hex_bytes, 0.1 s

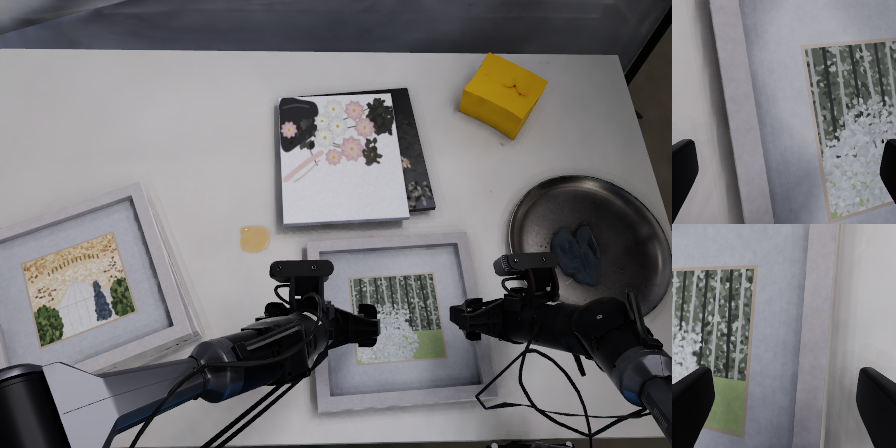R 243 797 232, -35 87 35, 94 31 15, 80. L 23 798 223, 26 88 40, 97 -25 -8, 100. Camera 860, 4 91 42, 100 -4 0

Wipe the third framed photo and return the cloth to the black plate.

80080080080080080036F80B80E7FA7F88067F2000
